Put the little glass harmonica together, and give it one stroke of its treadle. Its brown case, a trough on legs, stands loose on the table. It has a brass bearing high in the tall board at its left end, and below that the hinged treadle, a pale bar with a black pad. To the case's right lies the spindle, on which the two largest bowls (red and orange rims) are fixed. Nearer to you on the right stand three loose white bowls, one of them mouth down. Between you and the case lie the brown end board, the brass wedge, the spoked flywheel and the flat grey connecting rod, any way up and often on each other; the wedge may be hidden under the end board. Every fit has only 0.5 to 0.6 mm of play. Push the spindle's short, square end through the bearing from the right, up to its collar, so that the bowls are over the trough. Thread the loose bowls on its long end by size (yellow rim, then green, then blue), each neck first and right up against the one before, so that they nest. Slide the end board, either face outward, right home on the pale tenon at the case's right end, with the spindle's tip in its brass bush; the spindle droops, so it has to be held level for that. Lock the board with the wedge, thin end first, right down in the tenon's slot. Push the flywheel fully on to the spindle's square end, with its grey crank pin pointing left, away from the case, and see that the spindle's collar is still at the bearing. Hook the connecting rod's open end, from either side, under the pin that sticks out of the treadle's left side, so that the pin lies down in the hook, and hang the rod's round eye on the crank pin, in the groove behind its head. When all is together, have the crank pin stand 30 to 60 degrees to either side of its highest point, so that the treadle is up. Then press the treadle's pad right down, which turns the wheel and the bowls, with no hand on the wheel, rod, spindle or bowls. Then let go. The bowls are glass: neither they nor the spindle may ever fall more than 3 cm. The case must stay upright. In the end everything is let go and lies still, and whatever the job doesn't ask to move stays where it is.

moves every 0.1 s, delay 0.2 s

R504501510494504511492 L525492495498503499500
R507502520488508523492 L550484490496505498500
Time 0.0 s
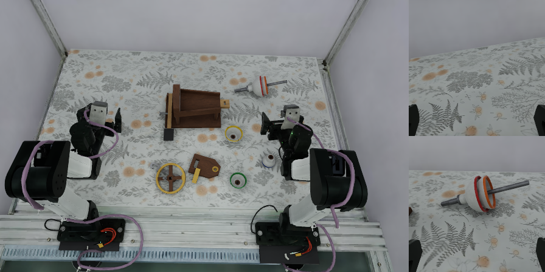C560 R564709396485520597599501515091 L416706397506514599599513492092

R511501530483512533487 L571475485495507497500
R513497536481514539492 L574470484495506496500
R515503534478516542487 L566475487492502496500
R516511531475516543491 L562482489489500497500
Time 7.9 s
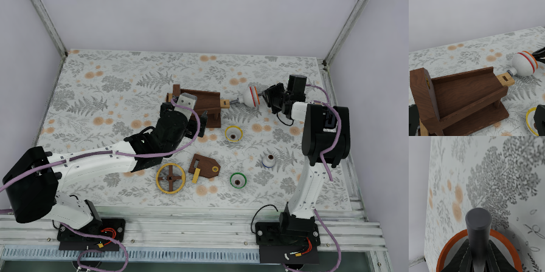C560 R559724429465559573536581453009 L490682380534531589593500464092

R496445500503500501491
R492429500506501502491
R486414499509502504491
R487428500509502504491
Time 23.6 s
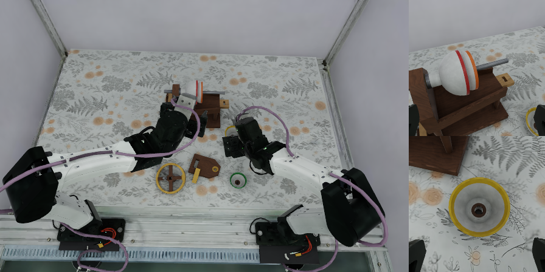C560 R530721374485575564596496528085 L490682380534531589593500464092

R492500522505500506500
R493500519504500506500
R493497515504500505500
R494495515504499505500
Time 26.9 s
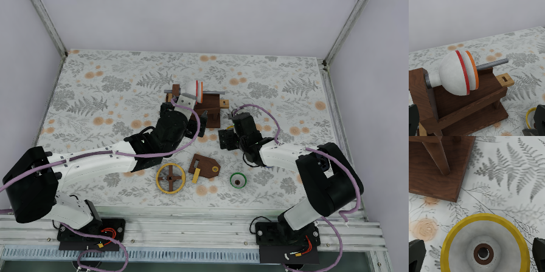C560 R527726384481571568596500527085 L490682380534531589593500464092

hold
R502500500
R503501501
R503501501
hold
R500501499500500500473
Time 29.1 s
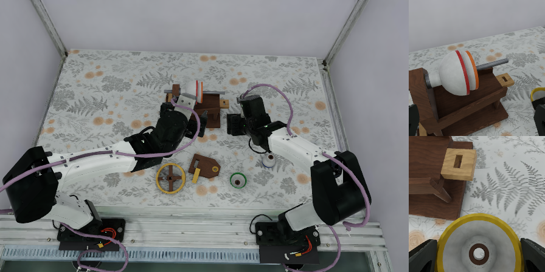C560 R531710390477573564597517516065 L490682380534531589593500464092

R502496512472519537500
R500493512473519538500
R499491513473519539500
R499489513473520539500
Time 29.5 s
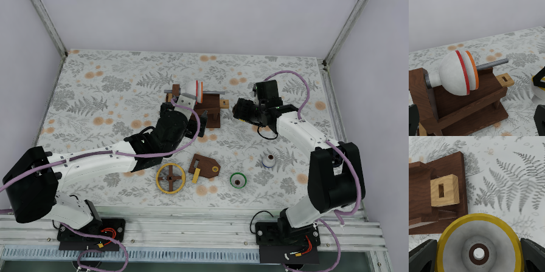C560 R534709397465577554587547489065 L490682380534531589593500464092

R499489513473520540500
R499488513473520540500
R499487513473519540500
R499485514473519540500
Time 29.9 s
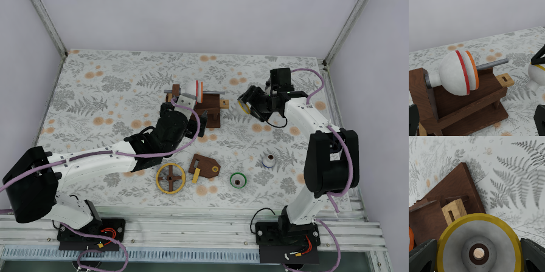C560 R536707403450573547562568460065 L490682380534531589593500464092

R498483516474519540500
R495484514475518538500
R492483514477516536500
R481485511484512528500
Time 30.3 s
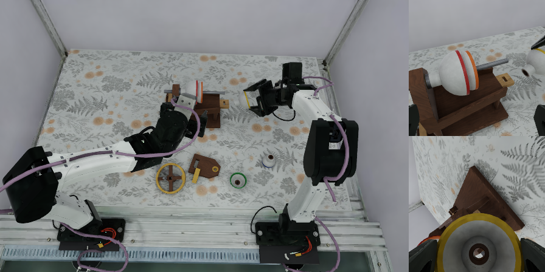C560 R538705408436564543527571435065 L490682380534531589593500464092

R472486508490508521500
R475487505495504514500
R481492501496501510500
R487496497497499507500
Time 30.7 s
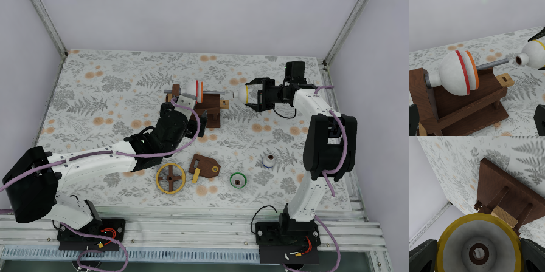C560 R535702412430556545505566425065 L490682380534531589593500464092

R493499496497499505500
R493500495497499504500
R494500495497499504500
R494501495498498503500
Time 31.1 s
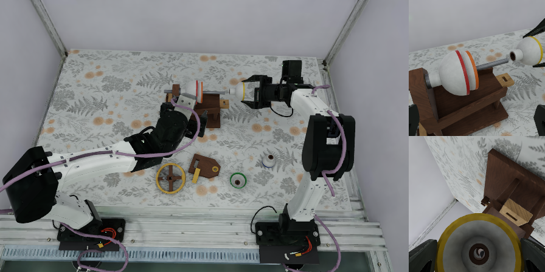C560 R534701412429554545502565424065 L490682380534531589593500464092

R495501496498498502500
R496501497
R498501498
R499502499
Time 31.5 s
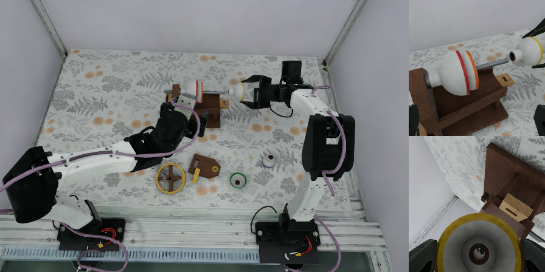C560 R532701411427553543501564423065 L490682380534531589593500464092

R500502499
R501502499
R498503498499502500500
R496504496499503499500
R496504496500504499500
R497498500502504499500
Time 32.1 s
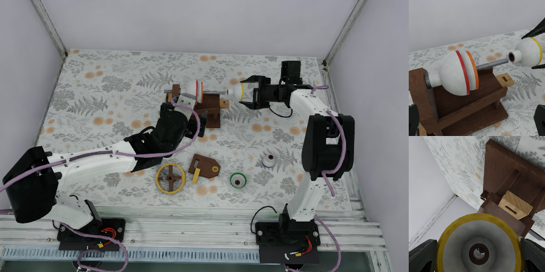C560 R531702410426553542501563422065 L490682380534531589593500464092

R500492505504504498500
R502487507505504498500
R501487507505503497500
R501487506506503497500
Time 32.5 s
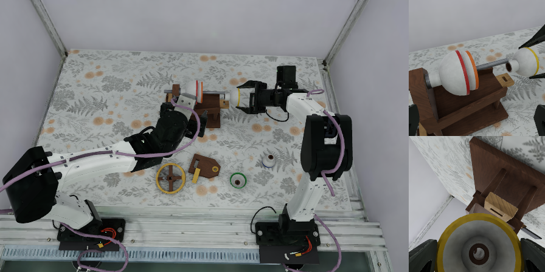C560 R529705409426554541499560420065 L490682380534531589593500464092

R501487506506502498500
R501487506506502498500
R501487505505502498500
R501487505505502498500
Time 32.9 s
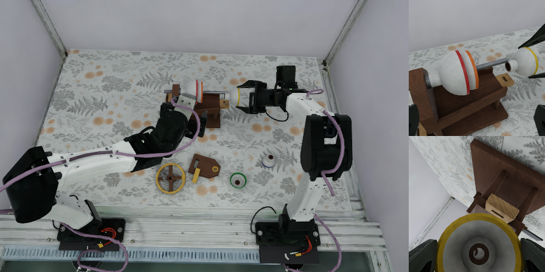C560 R529705409427554541499560420065 L490682380534531589593500464092

R501487505506502498500
R501487505505502498500
R501487504505501499500
R501490502503501500500
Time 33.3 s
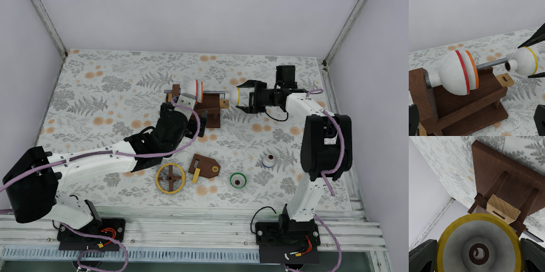C560 R529704410428554543499561421065 L490682380534531589593500464092

R501495502
hold
hold
R501502500
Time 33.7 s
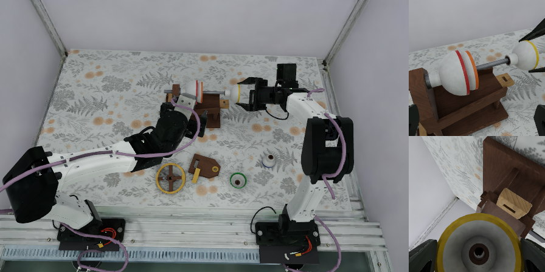C560 R529701410428553545499564423065 L490682380534531589593500464092

R501502500
R500502501
R500503501
R499503501500499500500
R498502501
R497502500
R496501500
R497502500
R497502500
R498502500
R498502501
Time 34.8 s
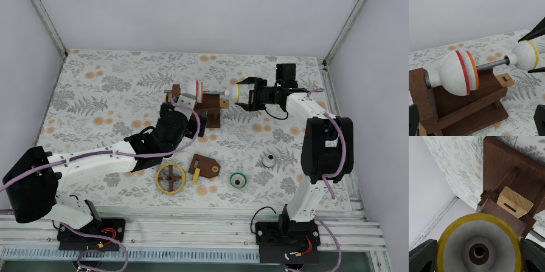C560 R529701410428553545499564423065 L490682380534531589593500464092

R498502501
R499502501
R499502501
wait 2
R497501500
R494501500
R491500500
R491500500499500499500
R492500501
R493501501
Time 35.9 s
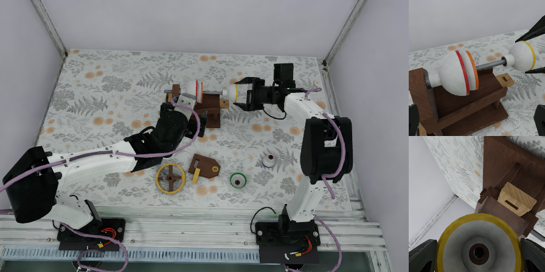C560 R526701410427553544500564423065 L490682380534531589593500464092

R492500501
R492500501
R492500501
R493500501
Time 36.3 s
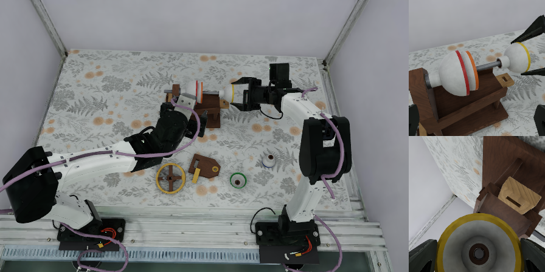C560 R523701410428553544501564424065 L490682380534531589593500464092

R492500501
R492500501
R492500501
R491500501
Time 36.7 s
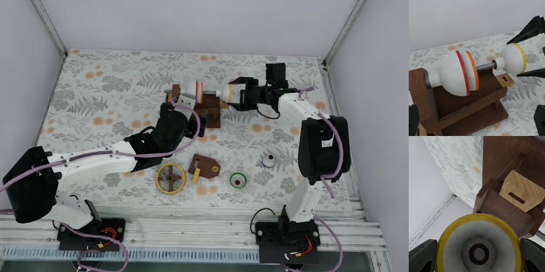C560 R521701410428553544501564423065 L490682380534531589593500464092

R491500501
R491500501
R491501501
R491501501
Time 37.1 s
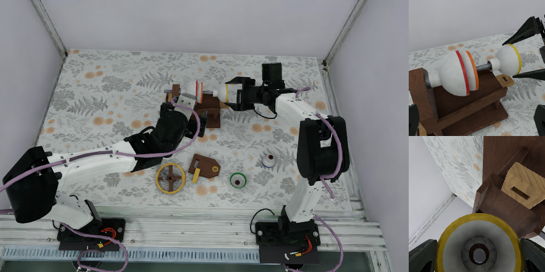C560 R518701410428554545501564424065 L490682380534531589593500464092

R490501501
R490501501
R490500502
R490501501
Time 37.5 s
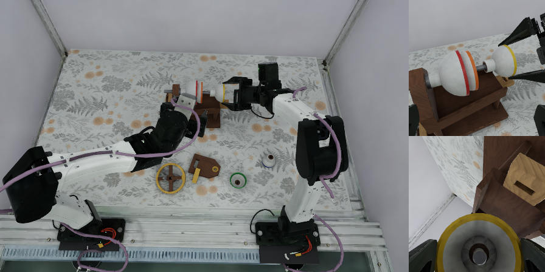C560 R516701410429554545500564424065 L490682380534531589593500464092

R489500501
R490500501
R489500501
R489500501
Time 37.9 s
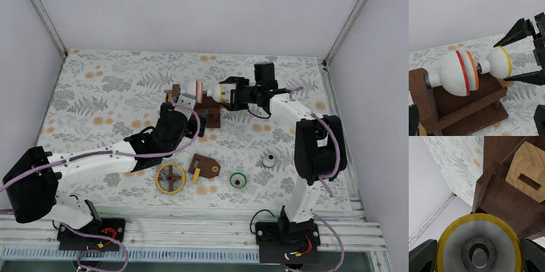C560 R513701410429554545500564424065 L490682380534531589593500464092

R489500501
R489500501
R489500501
R489500501
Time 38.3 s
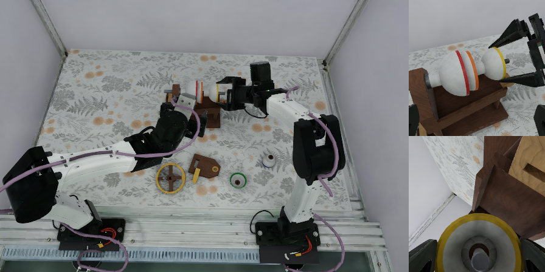C560 R510701410429554545500564423065 L490682380534531589593500464092

R488500501
R489500501
R489500501
R489500501
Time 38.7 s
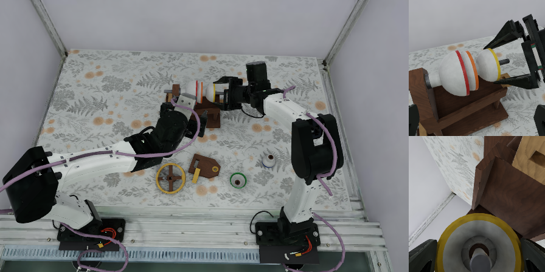C560 R507701410429554545500564423065 L490682380534531589593500464092

R489500501
R489500501
R489500501
R490500501
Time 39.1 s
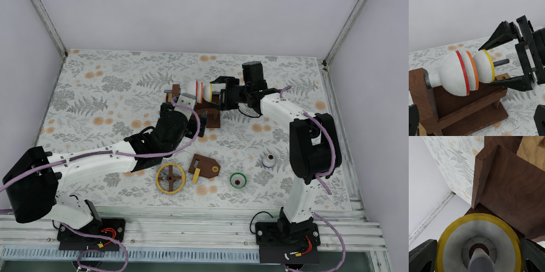C560 R505701410429554545500564423065 L490682380534531589593500464092

R490500501
R490500501
R493500501
R495500501
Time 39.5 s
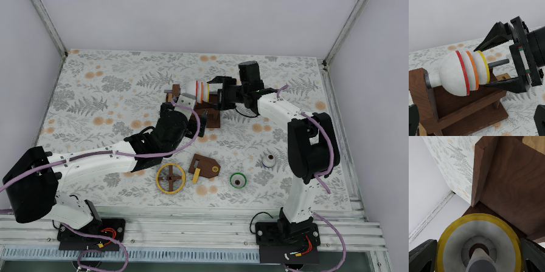C560 R502701410429554545500564423065 L490682380534531589593500464092

R497500500
R497500501
R497500500
R497500501
R497500500
R497500500
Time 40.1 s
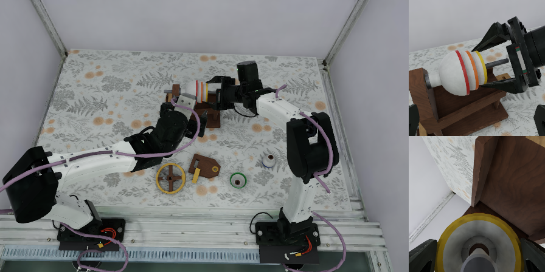C560 R502701410429554545500564423065 L490682380534531589593500464092

R497500499
R497500499
R497500499500499501515
R497500499500499501515
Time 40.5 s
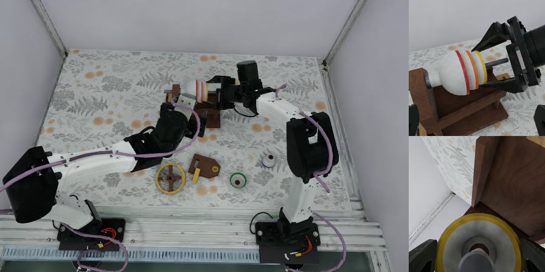C560 R502701410429554545500564423065 L490682380534531589593500464092

R497499499500500501512
R502500501
R506500503
R506501502
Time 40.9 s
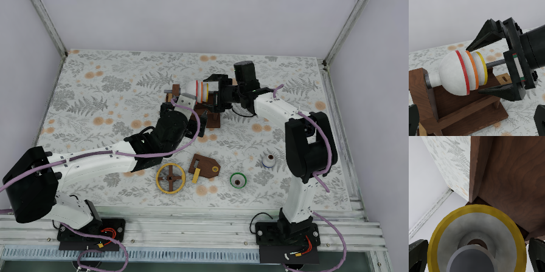C560 R499701409428554544501564423079 L490682380534531589593500464092

R515497498
R523493493
R531489488500500499500
R537486482501499498500
R533486475504495496500
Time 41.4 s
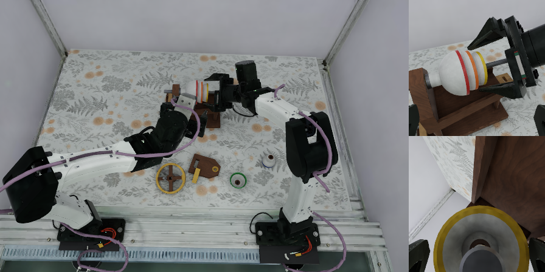C560 R503700410428553545499563423079 L490682380534531589593500464092

R528490470507491494500
R522500465510487491500
R519507461512484488500
R516511459515482486500
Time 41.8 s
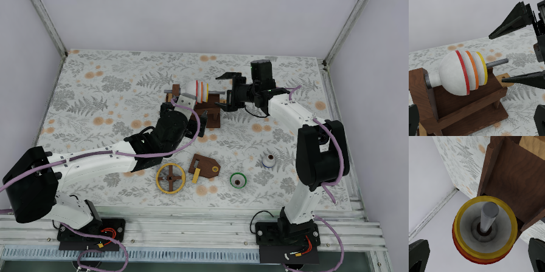C560 R511695405428552546503568427079 L490682380534531589593500464092

R515510459518480485500
R515510460519479485500
R516510460520479484500
R516511460520479484500
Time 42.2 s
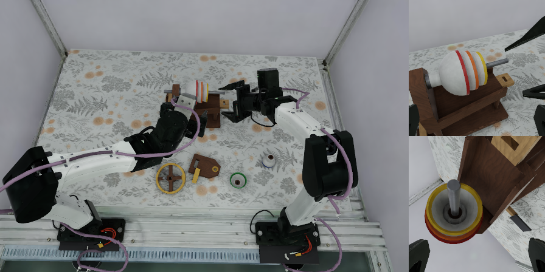C560 R515697396427554542522576440079 L490682380534531589593500464092

R515512459520479484500
R515512459520479484500
R515512460520479484500
R516513460520478484500
